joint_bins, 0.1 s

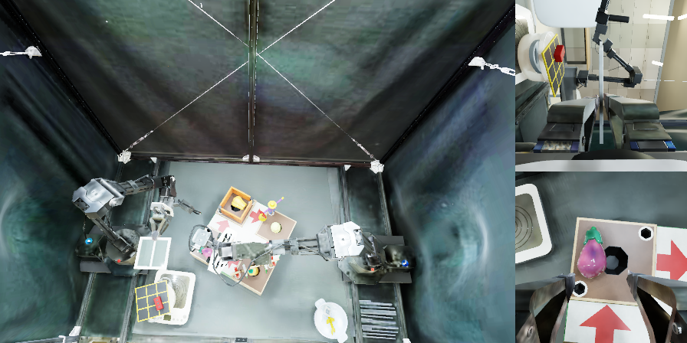R joints 6 28 -22 -14 59 32, -19 111 155, 17 43 -88, 93 -36 1, 52. L joints 55 7 45 -42 119 65, 8 317 202, -100 0 1, 1 0 100, 4. Camera -220 -21 1244, 43 -1 -90, 3 -100 3

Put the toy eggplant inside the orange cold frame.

128 129 128 127 128 129 224 128 128 128 128 128 128 0
